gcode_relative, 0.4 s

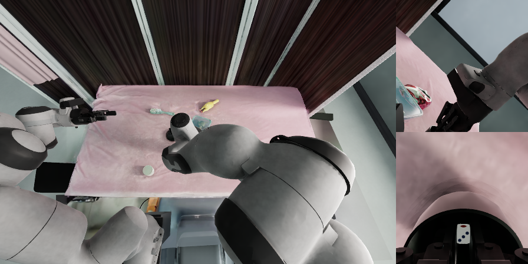R 395 60 59, 0 0 -100, 45 -89 0, 9. L 487 399 263, 5 -100 1, -70 -3 71, 85. Camera 119 -5 877, 42 0 -91, 0 -100 0

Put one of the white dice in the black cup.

T1 G91 G1 X-0.1 Y-0.2 Z1.2 A-0.3 B0.3 C0.4 S22.1
T2 G91 G1 X0.0 Y0.0 Z0.0 A0.0 B0.0 C0.0 S84.5
